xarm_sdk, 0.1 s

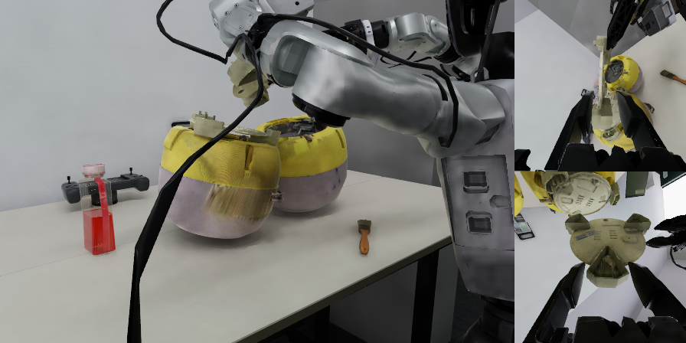R 313 45 369, 71 67 -21, -60 73 33, 60. L 294 171 364, 51 -83 -21, -62 -19 -76, 31. Camera -239 652 319, 74 -64 -21, -65 -76 0
right.set_servo_cartesian([313.1, 45.0, 369.4, 122.1, 66.7, 163.4])
right.set_gripper_position(622)
left.set_servo_cartesian([293.5, 170.7, 364.1, -105.6, -37.5, -138.6])
left.set_gripper_position(325)

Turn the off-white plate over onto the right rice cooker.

right.set_servo_cartesian([341.5, 21.4, 370.7, 111.8, 53.0, 146.1])
right.set_gripper_position(200)
left.set_servo_cartesian([286.4, 181.7, 369.3, -105.0, -37.9, -138.7])
left.set_gripper_position(358)
